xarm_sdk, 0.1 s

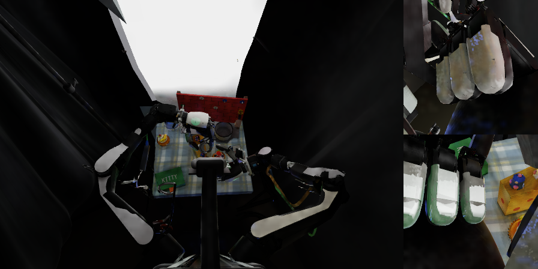R 333 -29 218, 70 71 0, 65 -64 41, 52, tips 48 117 70, 59 46 83, 27 85 -5, 45 78 -12, 57 81 -32. L 354 8 251, -89 -27 -36, 19 -95 24, 47, tips 36 -109 74, 40 -39 82, 18 -76 6, 34 -76 -8, 48 -75 -21. Camera -30 3 1076, 47 2 -88, 1 -100 -1
right.set_servo_cartesian([333.2, -29.4, 217.8, 90.5, -65.7, 135.0])
right.set_gripper_position(462)
right.move_thumb(48.1, 116.7, 70.4)
right.move_index(59.1, 45.9, 83.0)
right.move_middle(27.1, 84.9, -4.5)
right.move_ring(45.1, 78.2, -12.1)
right.move_little(56.7, 80.5, -31.7)
left.set_servo_cartesian([353.6, 8.1, 251.4, 146.3, 64.2, -19.9])
left.set_gripper_position(420)
left.move_thumb(35.9, -109.4, 74.3)
left.move_index(39.8, -39.5, 82.1)
left.move_middle(18.4, -76.0, 5.5)
left.move_ring(33.6, -75.6, -7.9)
left.move_little(48.5, -75.3, -21.1)

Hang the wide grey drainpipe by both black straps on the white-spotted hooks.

right.set_servo_cartesian([344.3, -20.6, 212.1, 88.6, -66.2, 137.4])
right.set_gripper_position(509)
right.move_thumb(48.1, 116.4, 70.4)
right.move_index(59.1, 46.5, 82.8)
left.set_servo_cartesian([353.6, 8.1, 251.4, 146.2, 64.2, -19.9])
left.set_gripper_position(0)
left.move_index(39.8, -39.4, 82.1)
